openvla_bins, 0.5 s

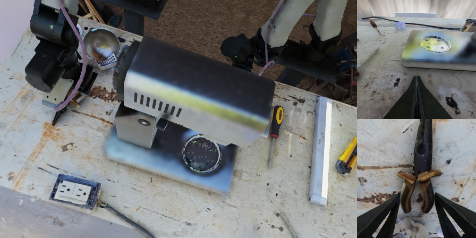R -284 -84 809, -14 42 90, -95 -32 0, 64. L 148 -10 844, -24 97 -6, -97 -24 -4, 0. Camera 761, 13 -41 -90

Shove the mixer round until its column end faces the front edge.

128 128 128 128 128 128 240 127 128 127 127 127 128 0
